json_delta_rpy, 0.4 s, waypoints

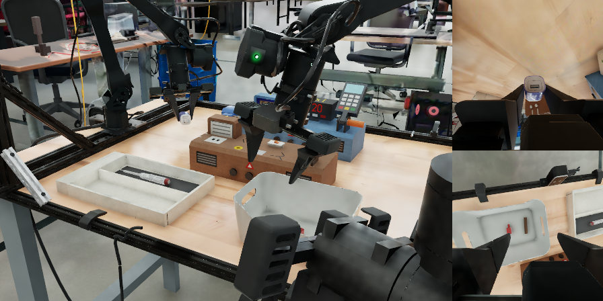R -239 -123 128, -15 21 -97, 18 97 18, 79. L 81 279 65, -36 -35 -86, 69 -72 1, 29. Camera -844 -372 426, 81 45 -38, 49 -87 -1

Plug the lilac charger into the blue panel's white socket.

{"right": {"position": {"x": -0.1, "y": 0.1, "z": 0.1}, "grip": 1.00}, "left": {"position": {"x": -1.4, "y": 0.7, "z": 40.5}, "rotation": {"roll": 0.2, "pitch": 0.2, "yaw": 0.0}, "grip": 0.00}}
